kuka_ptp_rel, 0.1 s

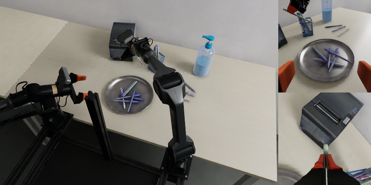R joints 33 118 -97 -4 29 -16, 425 80 201, 59 47 -66, 78 -54 31, 5. L joints -45 6 -6 0 23 0, 127 177 193, 68 -66 -31, -70 -71 -3, 99. Camera -398 -278 1019, 56 21 -80, 36 -93 0

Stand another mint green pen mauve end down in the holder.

R: PTP_REL {A1 -2.00, A2 0.10, A3 0.87, A4 1.87, A5 -5.89, A6 1.57}
R: GRIP(0.0)
L: GRIP(99.6)
